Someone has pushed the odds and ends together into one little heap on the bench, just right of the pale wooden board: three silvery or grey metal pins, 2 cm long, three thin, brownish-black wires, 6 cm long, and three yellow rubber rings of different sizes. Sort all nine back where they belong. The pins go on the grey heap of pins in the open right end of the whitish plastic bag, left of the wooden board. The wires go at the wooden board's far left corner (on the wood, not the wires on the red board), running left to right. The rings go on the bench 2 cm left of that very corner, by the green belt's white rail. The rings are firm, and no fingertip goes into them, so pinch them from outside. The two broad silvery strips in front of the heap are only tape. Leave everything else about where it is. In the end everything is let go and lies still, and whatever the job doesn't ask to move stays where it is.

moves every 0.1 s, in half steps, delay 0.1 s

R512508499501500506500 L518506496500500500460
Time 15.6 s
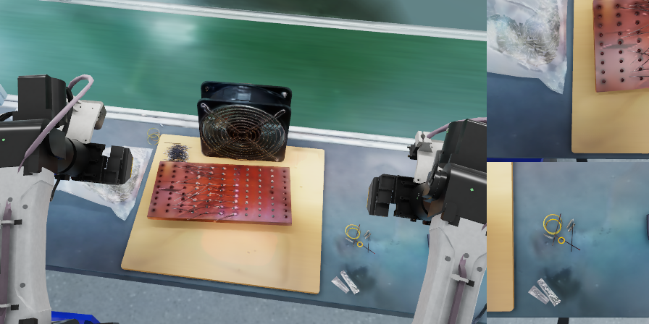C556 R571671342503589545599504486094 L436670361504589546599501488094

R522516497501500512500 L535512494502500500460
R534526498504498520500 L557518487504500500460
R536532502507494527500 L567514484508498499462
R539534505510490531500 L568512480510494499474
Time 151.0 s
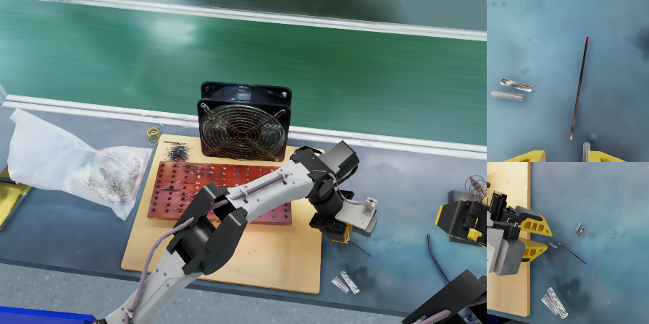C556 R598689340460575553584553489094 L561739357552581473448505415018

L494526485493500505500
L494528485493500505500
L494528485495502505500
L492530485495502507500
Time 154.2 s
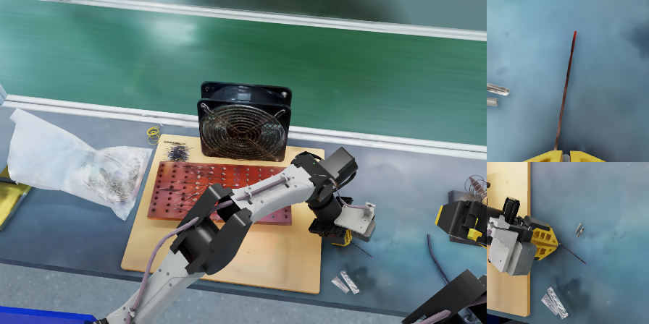C556 R598689340460575553584553489094 L561743355552580469448501415002

L492512499501498506500
L492502501503498506500
L494492501504498503500
L497472504508498499500
L499452506510498497500
L505424511513498490500
L508396519516498486500
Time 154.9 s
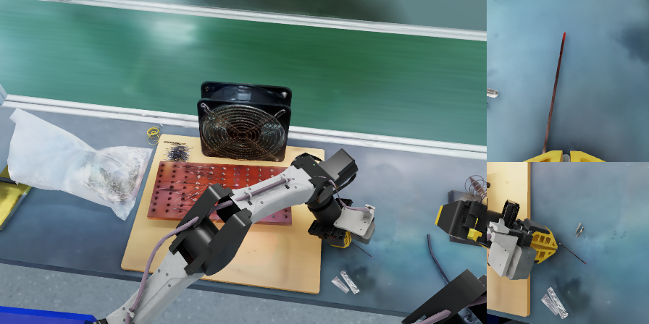C556 R598689340460575553584553489094 L561743353551580469447500415002

L507376525520498481500
L508356533521496475500
L513358537521496473500
L501364540515496478500
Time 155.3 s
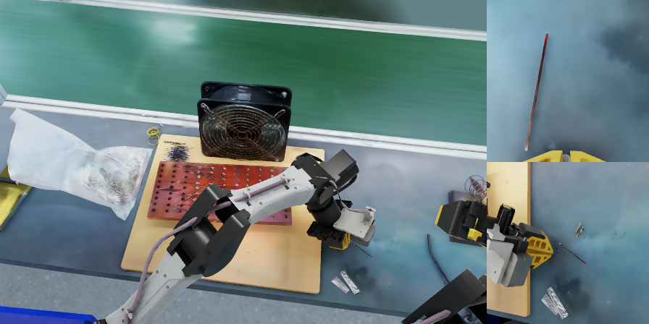C556 R598689340460575553584553489094 L559739352550581470447501415002

L487376542510496487500
L482382547509498489500
L491380560514498482500
L491398562514496480500
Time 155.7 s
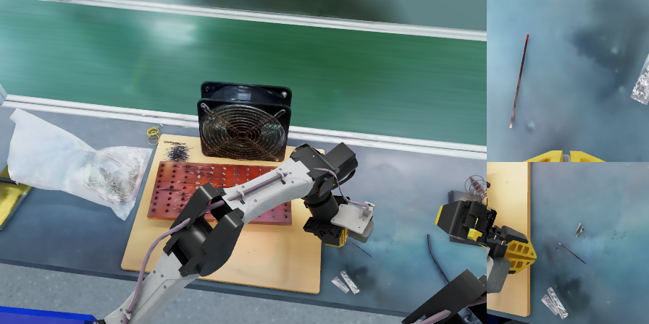C556 R598689340460575553584553489094 L555732352545583467447495416002

L496418551512498482500
L497422545512498482500
L501424544512498482500
L495428543510498485500
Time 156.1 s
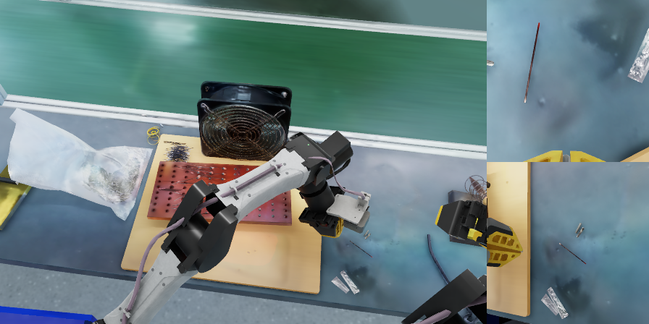C556 R598689340460575553584553489094 L552730354544583466447494416002

L495428545510496485500
L495432545510496485500
L497434543510496485500
L503438542510498483500
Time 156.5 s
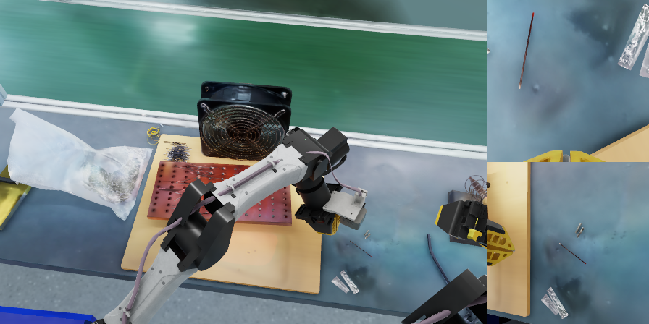C556 R598689340460575553584553489094 L550728354542584465447491416002

L507438539512498482500
L509440537512496482500
L508440535512496482500
L508438535512496482500
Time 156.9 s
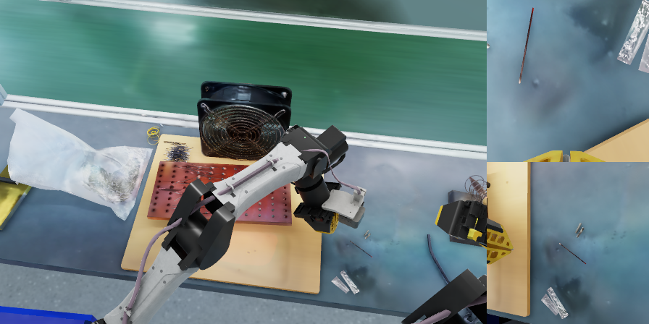C556 R598689340460575553584553489094 L550728355542584465447492416002

L506442532510496485500
L504452520506498487500
L505464505503500492500
L504472498503502494500
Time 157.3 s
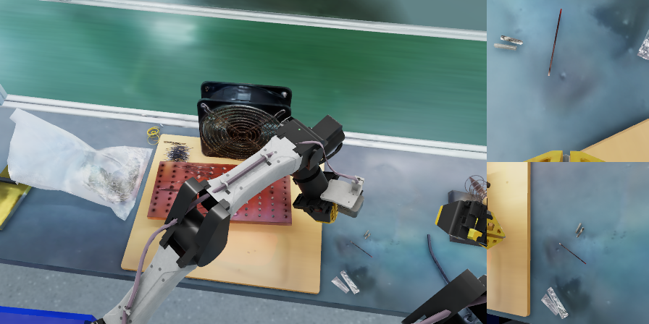C556 R598689340460575553584553489094 L550724360547583469448497414002

L506474497503502494500
L501482496
L501488496
L500496498
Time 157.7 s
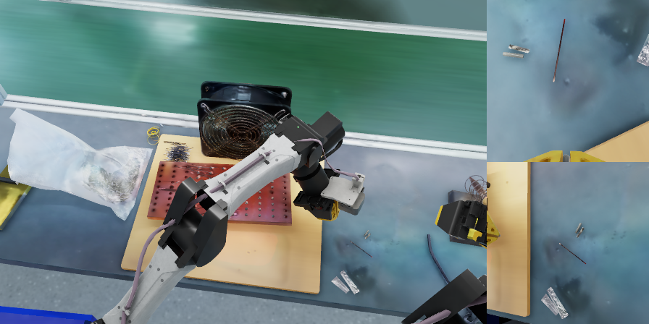C556 R598689340460575553584553489094 L551721360549582469448499415002

hold
L498504498
L498504498
L498504500
L498504500
L498504498
L500504500
L498504498
hold
L490502501500496500500
L482500504500492500500
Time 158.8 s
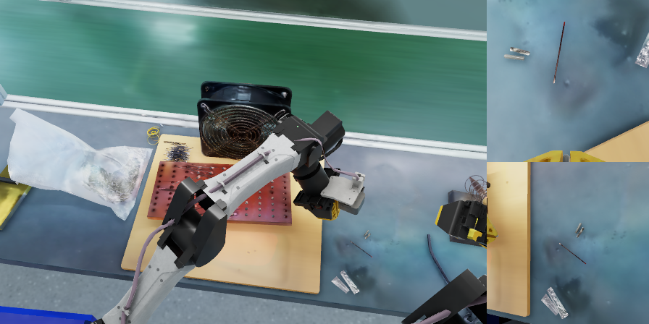C556 R598689340460575553584553489094 L550722359548582469448499415002

L475496509500486500500
L467492514500482500500
L462492517500478500500
L458494517500474500500
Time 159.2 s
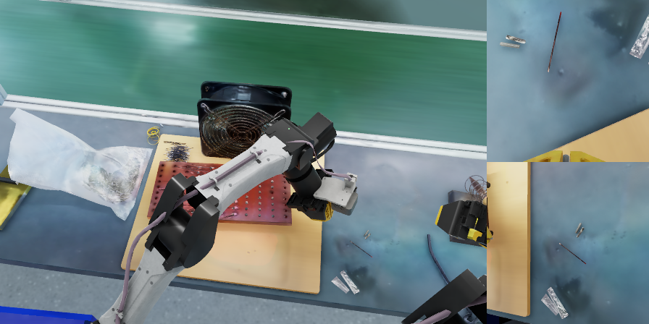C556 R598689340460575553584553489094 L546721360552581473452501412002

L454496518500472502500
L450500520499470504500
L444502523499468504500
L439504526499466504500
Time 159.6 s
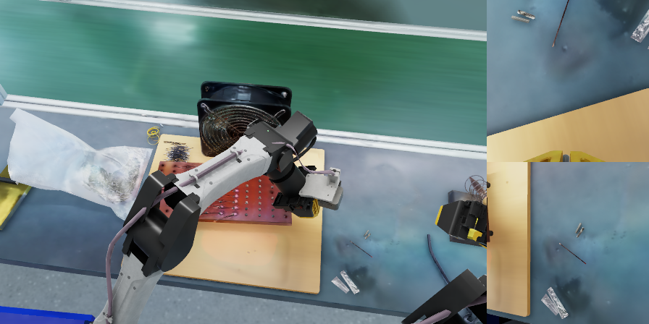C556 R598689340460575553584553489094 L538719362556580480463502407002

L433504526499462504500
L431504529500460504500
L423504530500456504500
L419506530499454504500
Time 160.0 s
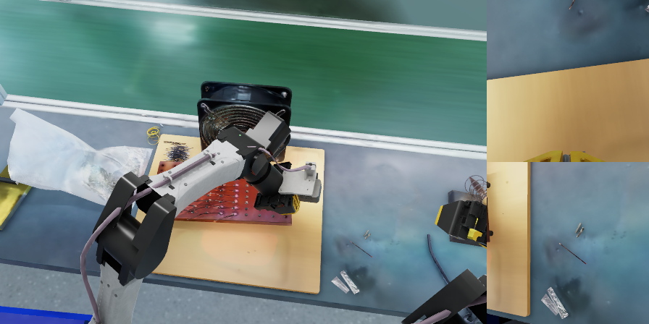C556 R598689340460575553584553489094 L527718365560580491480504402002

L413508531499452504500
L411510533499450504500
L431512527499460504500
L431512527497460504500
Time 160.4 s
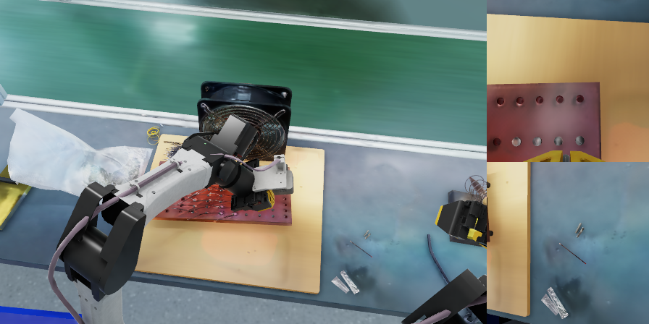C556 R598689340460575553584553489094 L514718368561579505502505400002

L425512529498458502500
L427512529498460502500
L423510530498458502500
L421512530498456502500
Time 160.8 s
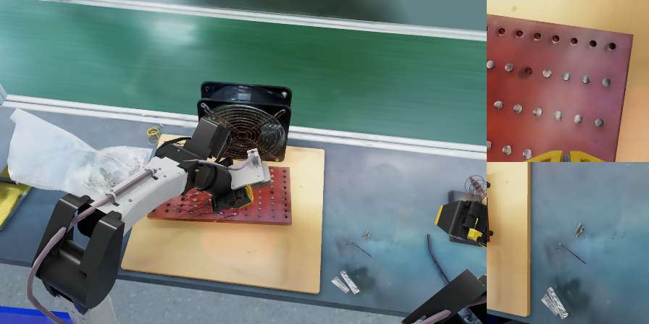C556 R598689340460575553584553489094 L503717371560578516520505402002

L427512527499460504500
L423512528499458504500
L419512530498456502500
L425512527498458502500
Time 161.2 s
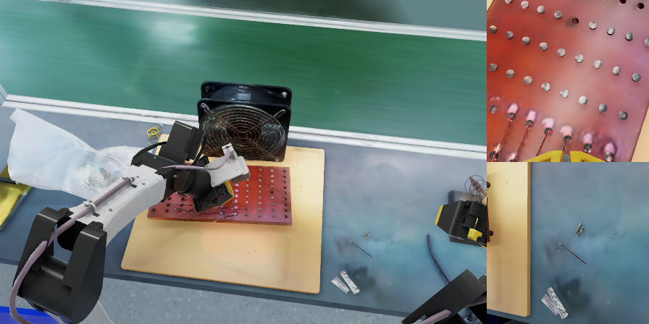C556 R598689340460575553584553489094 L491718374557577528538506408002

L421512530498456502500
L417512528498456502500
L423512528498458502500
L421512528498458502500
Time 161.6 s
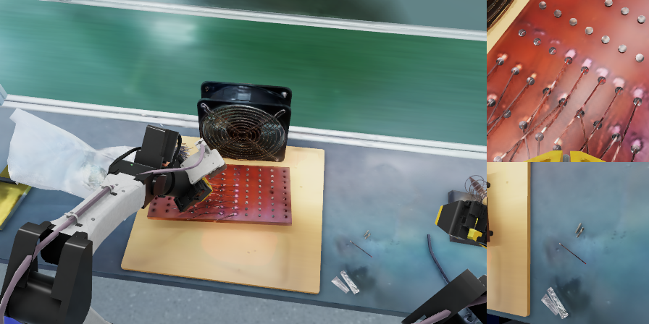C556 R598689340460575553584553489094 L479717378551577540556506417002

L417512528498456500500
L423514526498458500500
L421514526498458500500
L415514527498456500500
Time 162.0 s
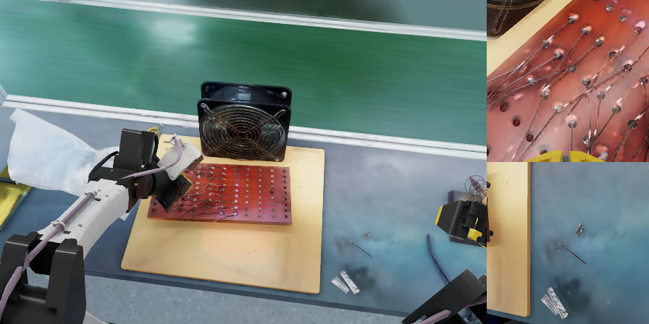C556 R598689340460575553584553489094 L468717381544575549570506429002

L420514524498458502500
L419514526498456502500
L415516529498454500500
L421516526498458500500
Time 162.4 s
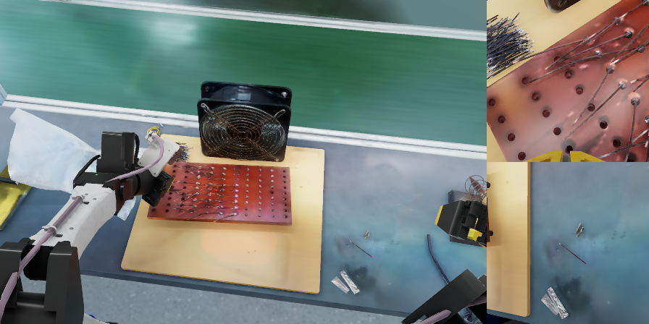C556 R598689340460575553584553489094 L456718385534574558583506444002

L417520526496456500500
L415524529496454500500
L421526528496458500500
L419536526494456499500
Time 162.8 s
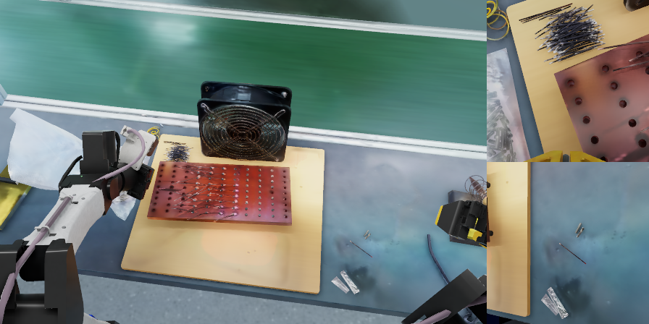C556 R598689340460575553584553489094 L445716389523572565592506461002

L413546529492454499500
L421548526490456499500
L422552524490456499500
L423550528494454499500
